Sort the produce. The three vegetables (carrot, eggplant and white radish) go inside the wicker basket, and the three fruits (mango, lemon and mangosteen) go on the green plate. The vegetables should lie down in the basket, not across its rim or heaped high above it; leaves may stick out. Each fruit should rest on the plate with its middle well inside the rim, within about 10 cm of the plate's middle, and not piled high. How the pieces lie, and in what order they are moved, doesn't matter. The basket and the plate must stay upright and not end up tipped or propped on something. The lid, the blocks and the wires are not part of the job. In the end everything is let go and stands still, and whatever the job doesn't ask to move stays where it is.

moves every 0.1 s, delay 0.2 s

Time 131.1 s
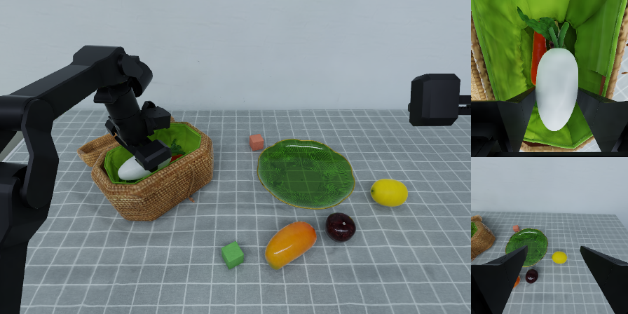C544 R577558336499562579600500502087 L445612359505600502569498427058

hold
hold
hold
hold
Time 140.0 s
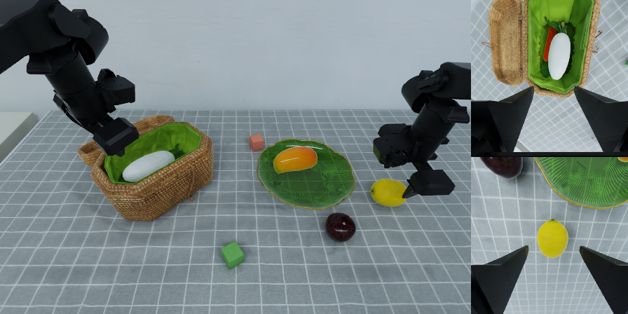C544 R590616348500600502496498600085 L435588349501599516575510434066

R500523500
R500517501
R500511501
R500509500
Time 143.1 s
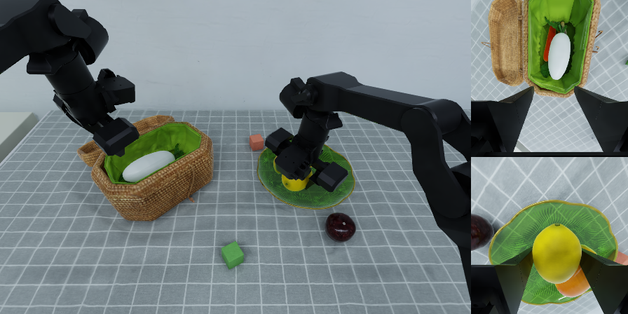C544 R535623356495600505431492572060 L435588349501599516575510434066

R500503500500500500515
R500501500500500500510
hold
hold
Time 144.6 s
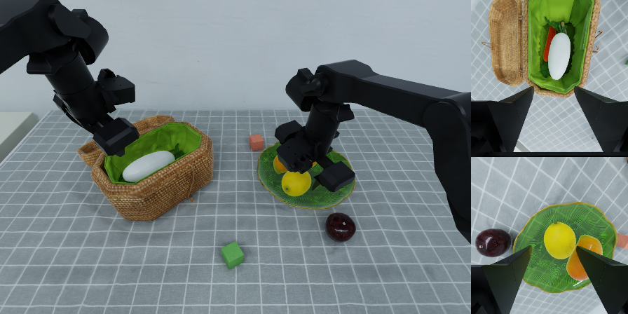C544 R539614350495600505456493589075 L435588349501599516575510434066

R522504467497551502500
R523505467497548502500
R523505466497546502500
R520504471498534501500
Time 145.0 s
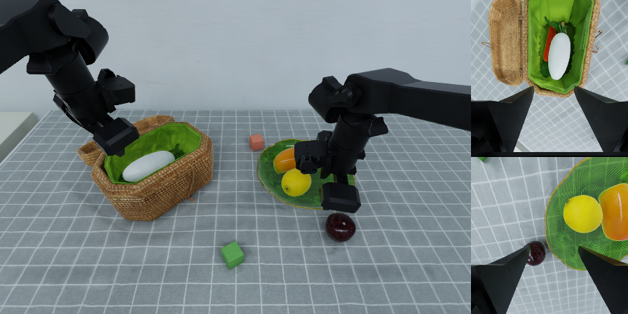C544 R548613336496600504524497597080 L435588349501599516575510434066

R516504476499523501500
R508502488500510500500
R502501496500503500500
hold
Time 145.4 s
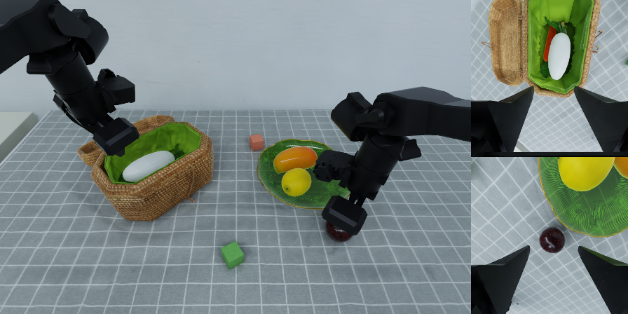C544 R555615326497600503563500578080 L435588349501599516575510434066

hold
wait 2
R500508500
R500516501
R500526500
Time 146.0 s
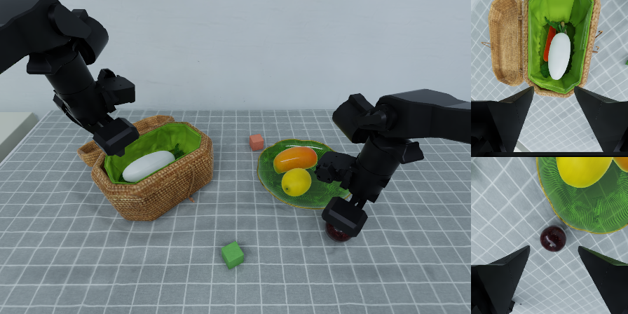C544 R555615325497600504564499577080 L435588349501599516575510434066

R500530501500502500500
R500525501
R500518501
R500512501
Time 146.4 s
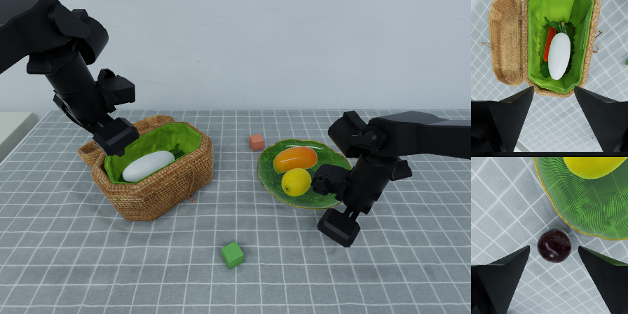C544 R555625325497600504564499577080 L435588349501599516575510434066

R500510500
R500506499499500500460
R500503499499500500460
R500501500500500500460
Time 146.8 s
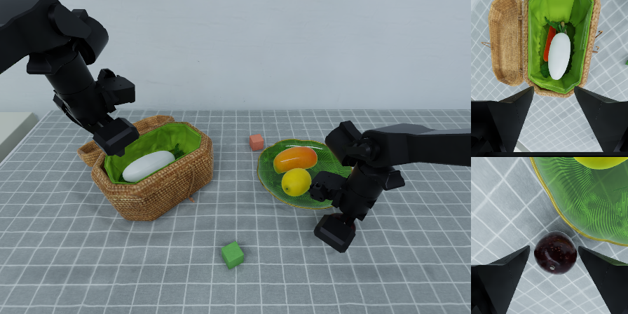C544 R555629326497600504565499576072 L435588349501599516575510434066

R500500500500500499460
R500500500500500499460
R501500500500500500460
hold
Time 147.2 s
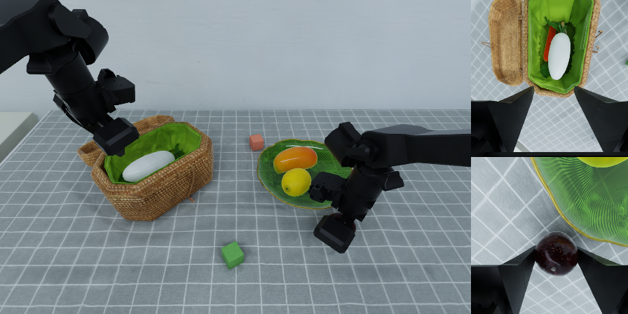C544 R555630325497600504565499576057 L435588349501599516575510434066

hold
hold
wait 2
R500491500500500500505
R500482501
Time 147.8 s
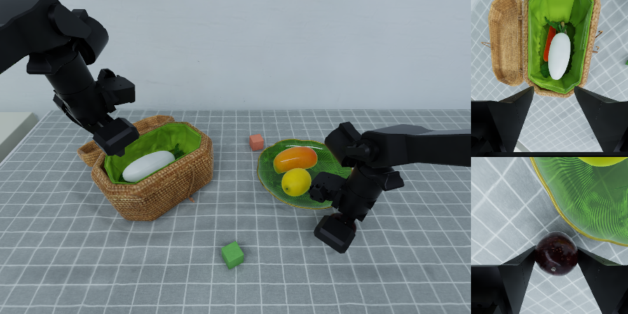C544 R555630325497600504565499576057 L435588349501599516575510434066

R500466506
R501457509500501500500
R501464524500499500500
R501476537500497499500
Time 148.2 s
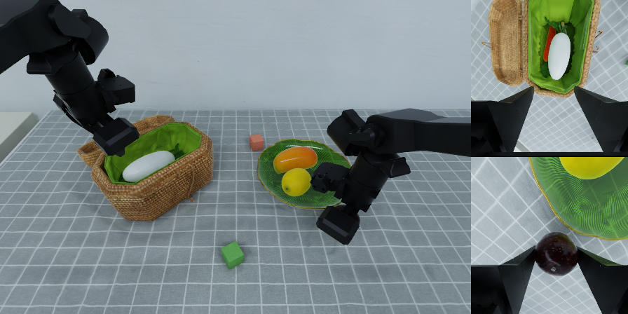C544 R555621327497600503565499576057 L435588349501599516575510434066

R501496553500490499500
R501510561499484498500
R501519559498483498500
R501518552499485499500
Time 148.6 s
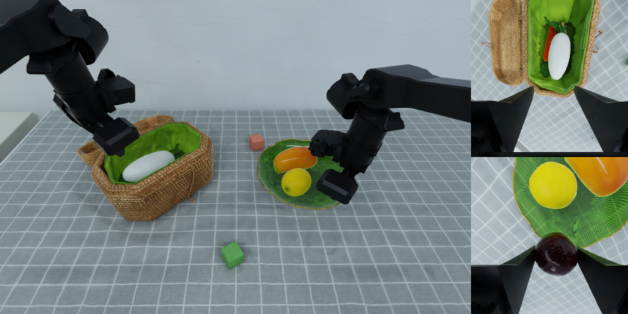C544 R555614343498600503558499581057 L435588349501599516575510434066

R500517536500492500500
R500516524500496500500
R500514512
R499512505
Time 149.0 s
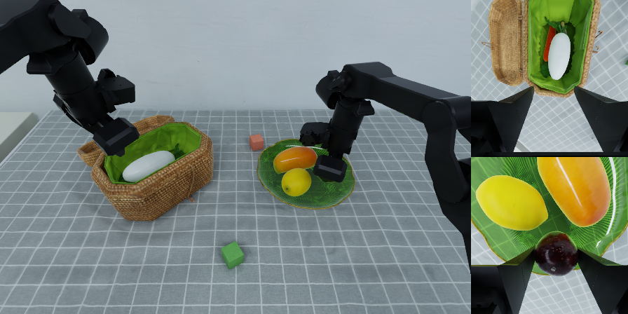C544 R556622362499600501543500590057 L435588349501599516575510434066

R500507502500500500515
R500503501500500500515
R500501500500500500510
hold
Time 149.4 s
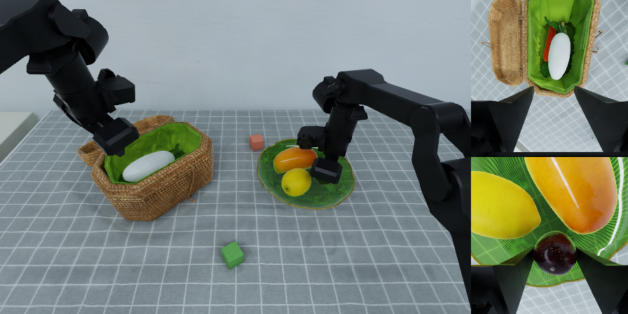C544 R556626364499600500543500590069 L435588349501599516575510434066

hold
hold
hold
R502492498
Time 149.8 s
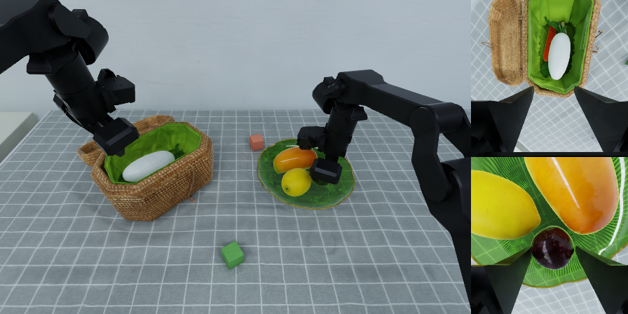C544 R556626364499600500543500590071 L435588349501599516575510434066

R503485495
R508473487500502500500
R513467479
R520461469500504500500
R524458464501505500500
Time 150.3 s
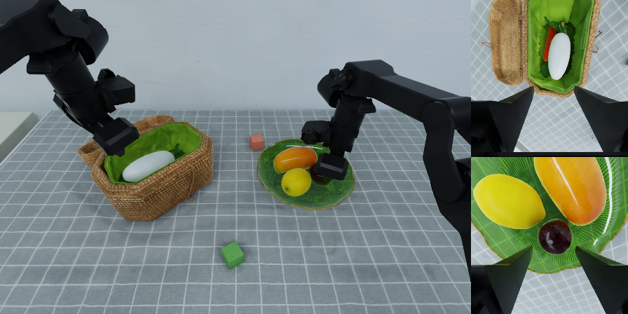C544 R558619360499600500544500590071 L435588349501599516575510434066

R523461463501505499500
R521465466500504499500
R516475474500503500500
R511483482500503501500
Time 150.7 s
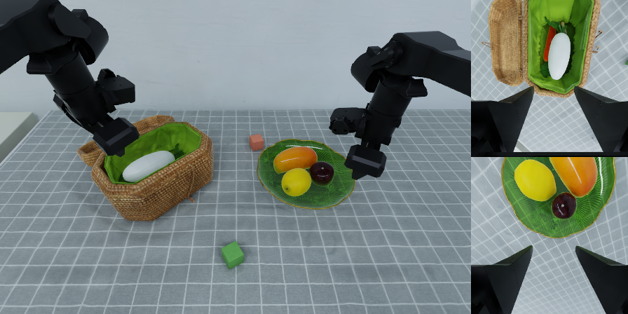C544 R566602347499600502549499587071 L435588349501599516575510434066

R505493492
R501498497
hold
hold
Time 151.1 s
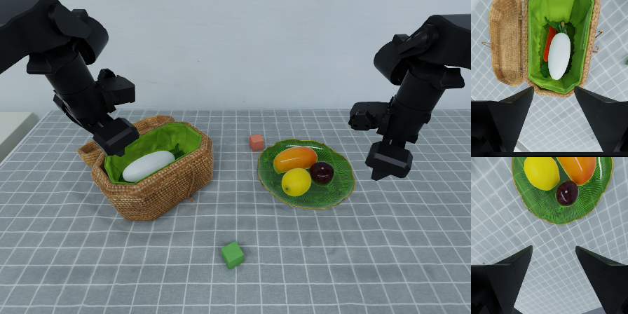C544 R570596341499600502552499585071 L435588349501599516575510434066

hold
hold
hold
hold
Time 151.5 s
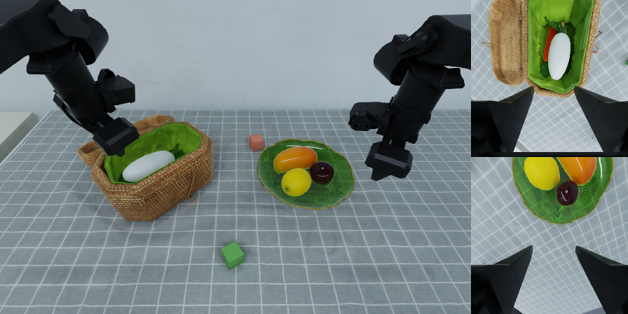C544 R570596341499600502552499585071 L435588349501599516575510434066

hold
hold
hold
hold
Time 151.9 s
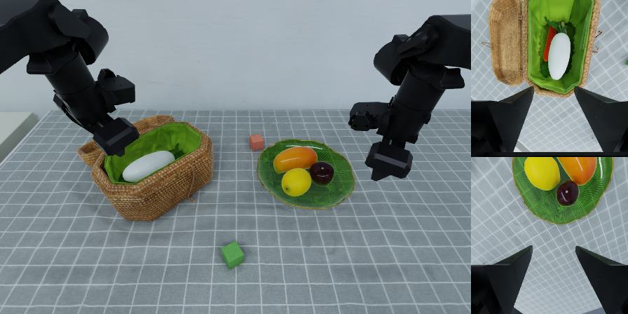C544 R570596341499600502552499585071 L435588349501599516575510434066

hold
hold
hold
hold
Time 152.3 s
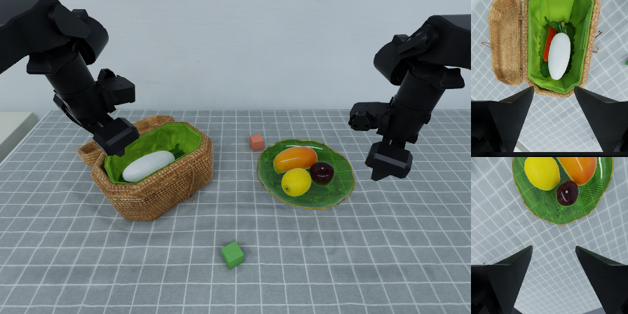C544 R570596341499600502552499585071 L435588349501599516575510434066

done
